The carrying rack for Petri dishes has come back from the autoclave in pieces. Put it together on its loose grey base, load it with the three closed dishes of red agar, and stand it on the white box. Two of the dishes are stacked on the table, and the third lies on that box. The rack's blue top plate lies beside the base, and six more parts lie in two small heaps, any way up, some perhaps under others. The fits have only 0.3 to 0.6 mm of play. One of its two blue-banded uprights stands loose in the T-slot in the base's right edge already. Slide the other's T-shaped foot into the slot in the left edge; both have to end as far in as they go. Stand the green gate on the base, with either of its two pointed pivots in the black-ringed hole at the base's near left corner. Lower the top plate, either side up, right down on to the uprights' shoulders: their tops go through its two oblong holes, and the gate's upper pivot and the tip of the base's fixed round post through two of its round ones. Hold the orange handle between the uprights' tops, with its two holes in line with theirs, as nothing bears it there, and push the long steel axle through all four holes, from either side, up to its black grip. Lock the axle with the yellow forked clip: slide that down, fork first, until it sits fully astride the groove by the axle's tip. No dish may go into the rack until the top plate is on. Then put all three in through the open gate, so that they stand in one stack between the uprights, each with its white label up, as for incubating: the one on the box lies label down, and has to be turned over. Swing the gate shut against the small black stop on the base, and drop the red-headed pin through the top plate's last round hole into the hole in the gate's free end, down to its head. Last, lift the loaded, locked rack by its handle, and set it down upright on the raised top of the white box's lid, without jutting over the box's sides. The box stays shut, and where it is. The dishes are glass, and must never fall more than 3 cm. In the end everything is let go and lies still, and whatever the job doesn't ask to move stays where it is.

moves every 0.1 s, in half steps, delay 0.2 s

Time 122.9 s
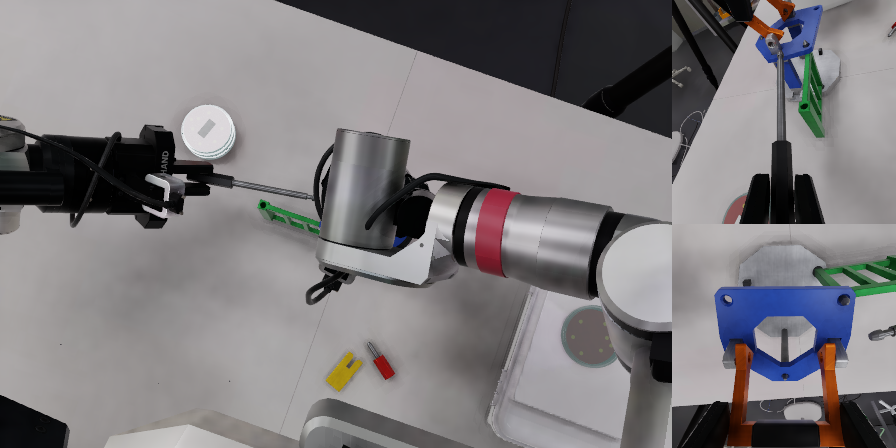C581 R511729295512596525411499546074e554638254 L459741303585553504477543412016e394651269

L522484543513524506490e544494535
L514488527508516504490e529498522
L508496510503506501490e513500508
L504500501
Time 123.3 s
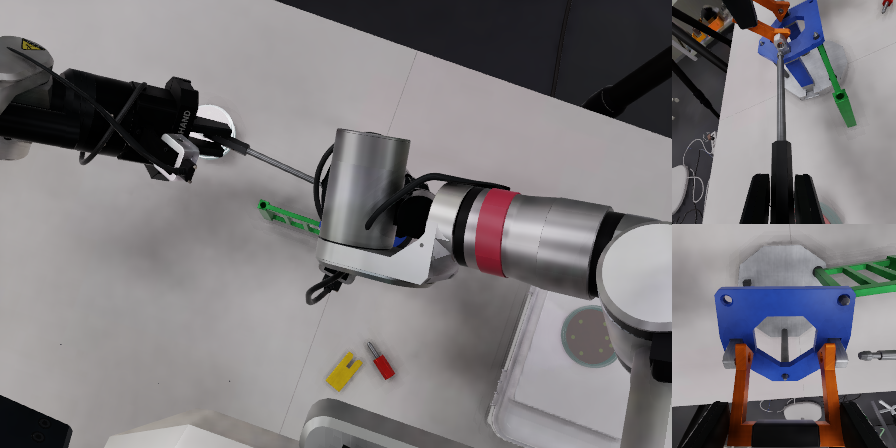C581 R511729295512596525411499546074e554638254 L463737312583556494461550423016e403651277

hold
L504500501
L504500499
hold
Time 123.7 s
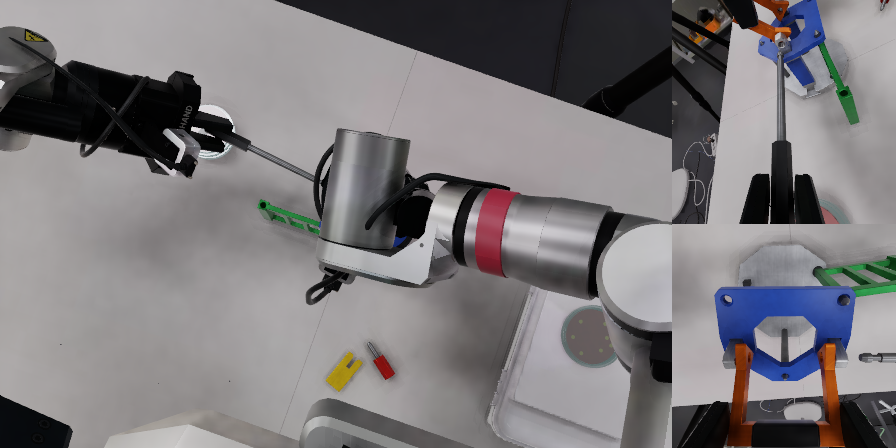C581 R511729295512596525411499546074e554638254 L463738312582556494460549423016e404651277

hold
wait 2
L502500499
L505502496
L506502494
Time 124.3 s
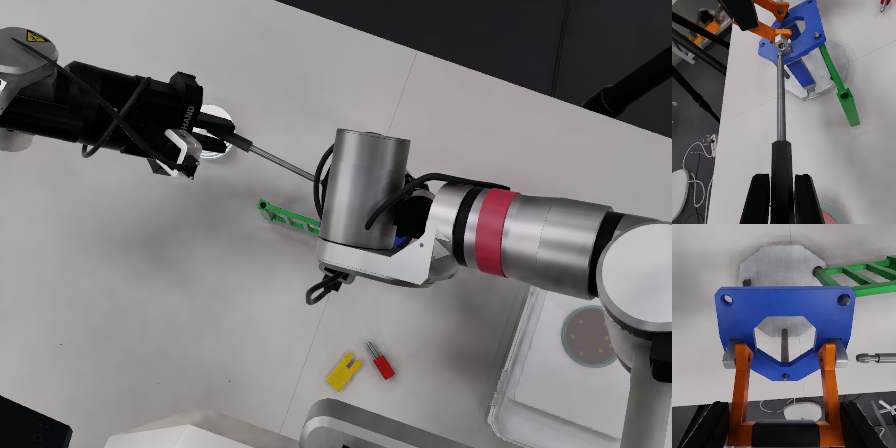C581 R511729295512596525411499546074e554638254 L464738312583556494460549423016e404651277

L504504494
L502504495
L503502497499498498490
L507500495
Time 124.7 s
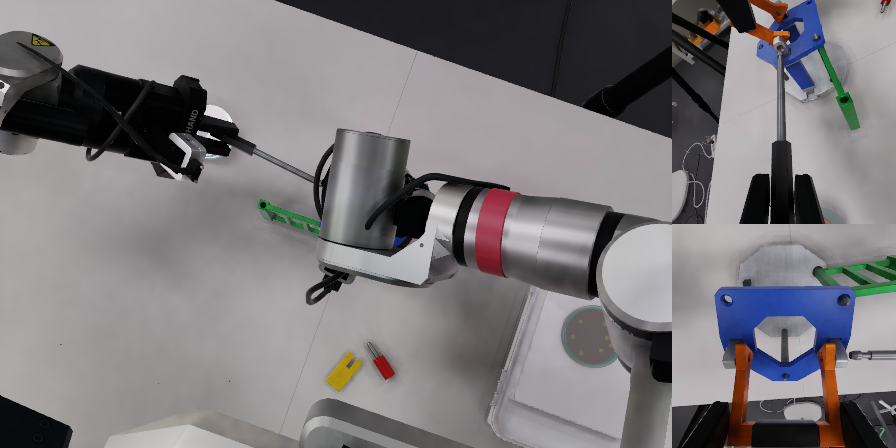C581 R511729295512596525411499546074e554638254 L465738311582556494460550423016e404651277

L509500495
L508500497
L506500498
L506500498
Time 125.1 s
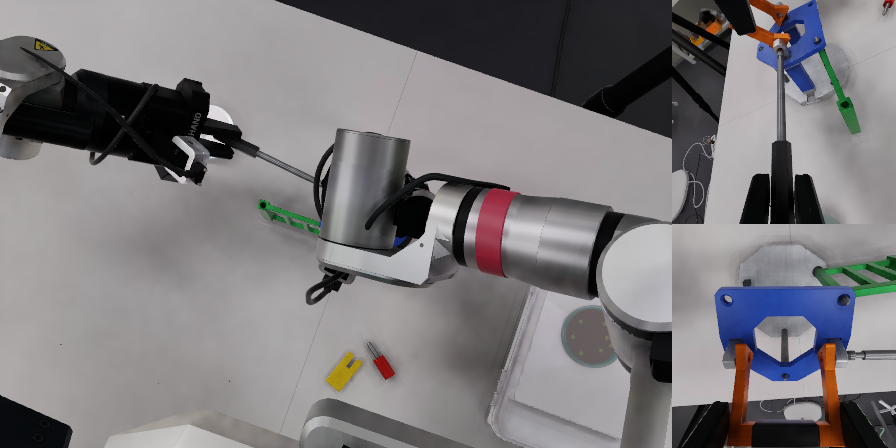C581 R511729295512596525411499546074e554638254 L466738310583555494461550422016e404651277

L506500498
L506498498
L508498497
L511498494
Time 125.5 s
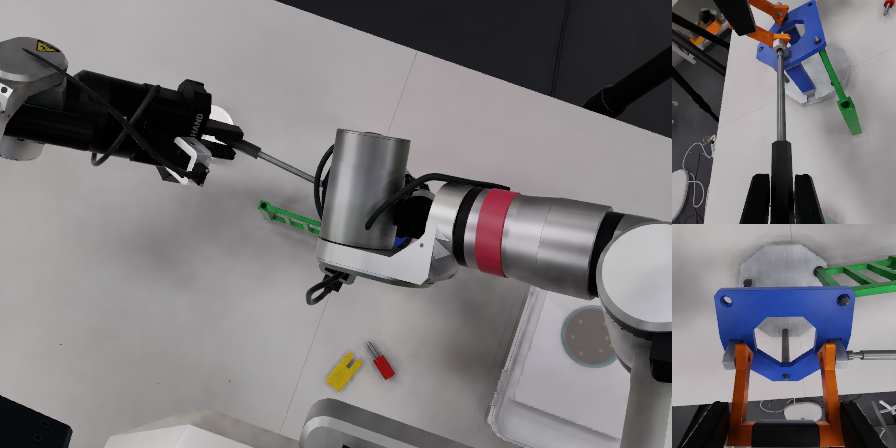C581 R511729295512596525411500546074e554638254 L466738310583556494461550422016e404651277

L511500496
L508500497
L508500497
L508500497
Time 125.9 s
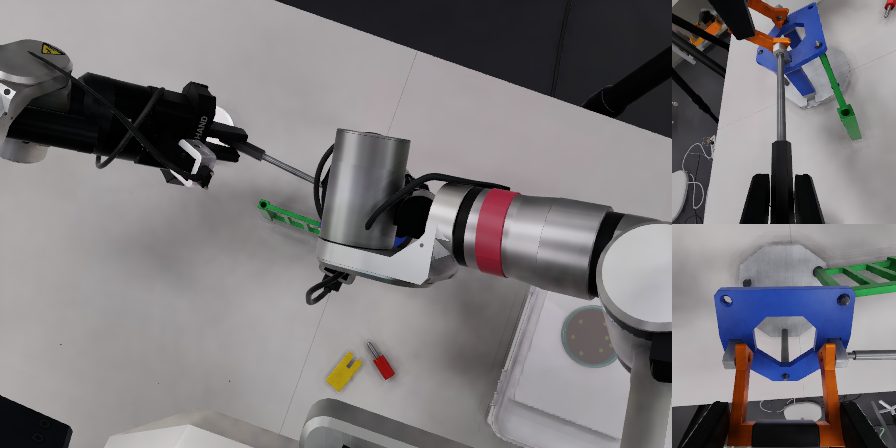C581 R511729295512596525411499546074e554638254 L468738309583555494461550422016e404651277

L506498498
L506498498
L506500498
L506500498
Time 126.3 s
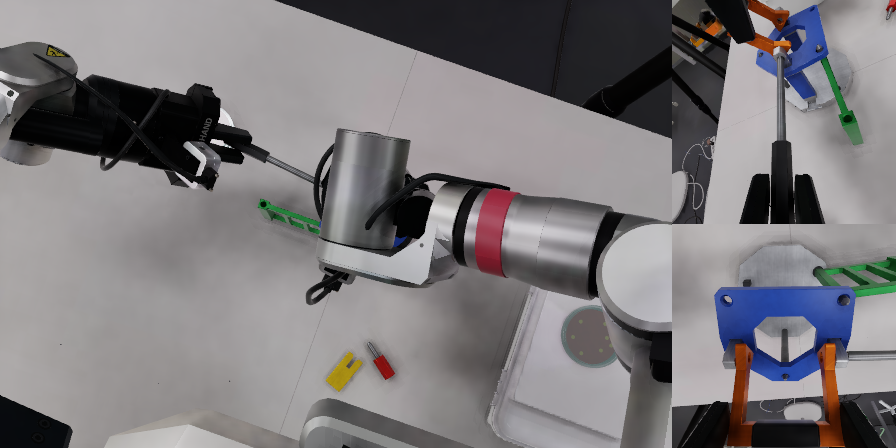C581 R511729295512596525411499546074e554638254 L469738309583555494461550422016e404651277

L507500495
L509500495
L509498495
L508498497
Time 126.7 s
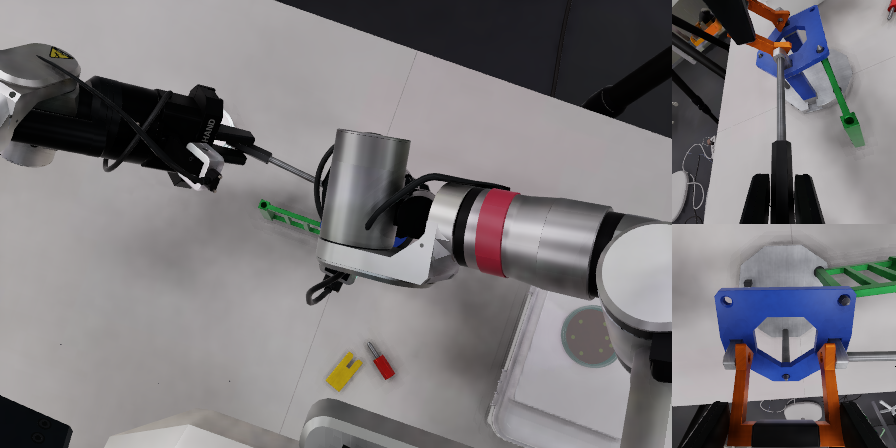C581 R511729295512596525411499546074e554638254 L470738308583555494461550422015e404651277

L508500497
L508500497
L509500495
L511498494
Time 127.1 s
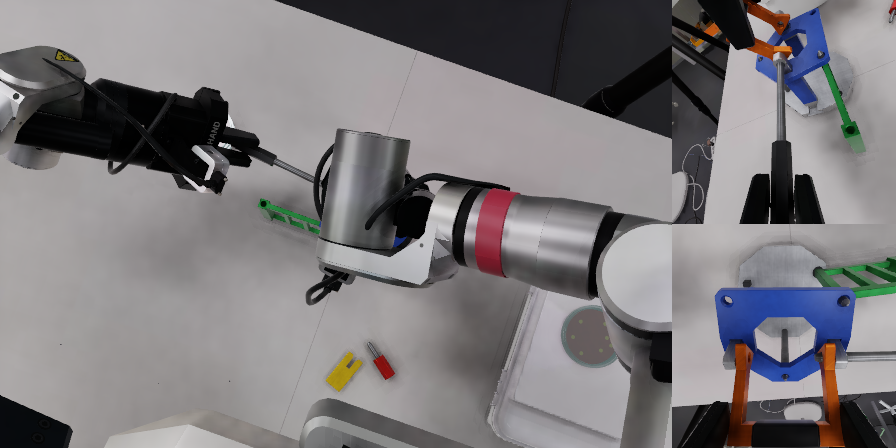C581 R511729295512596525411499546074e554638254 L472738308583555494461550422015e404651277

L509498495
L509498497
L508500497
L509500495
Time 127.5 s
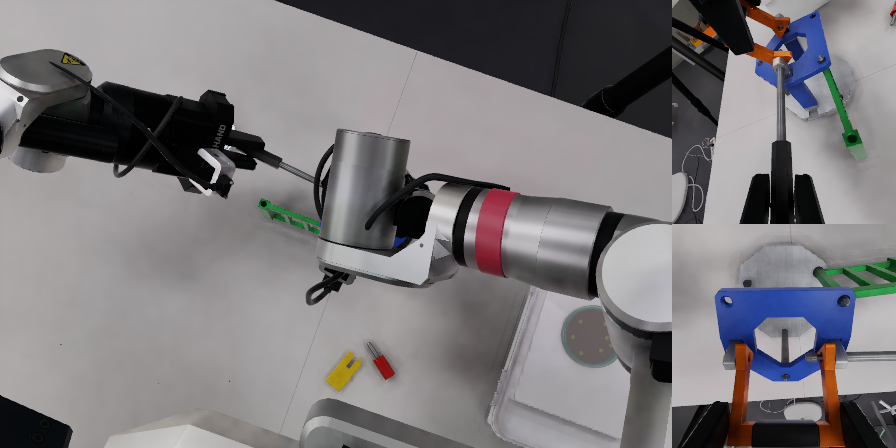C581 R511729295512596525411499546074e554638254 L473738307583555494461550422015e404651277

L511500494
L509500495
L509500495
L511498494
